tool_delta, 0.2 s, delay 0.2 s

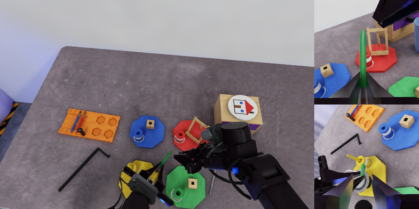R 62 583 170, -78 58 24, 62 62 48, 27. L 4 643 155, 49 30 82, 81 18 -55, 7. Camera 782, -1 86 51, 100 1 0

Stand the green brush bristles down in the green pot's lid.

R498501524501500500499 L500500500500500500493
